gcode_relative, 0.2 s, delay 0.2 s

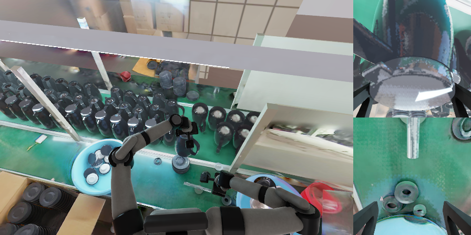R 206 -245 154, 0 -1 -100, 94 -34 0, 69. L 492 -82 314, 32 4 -95, -8 100 1, 79. Camera -65 -4 1173, 62 -3 -79, -6 -100 -1

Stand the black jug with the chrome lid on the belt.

T1 G91 G1 X0.0 Y0.0 Z0.0 A0.0 B0.0 C0.0 S69.9
T2 G91 G1 X10.3 Y-7.8 Z-8.9 A-0.1 B0.3 C-0.4 S38.3
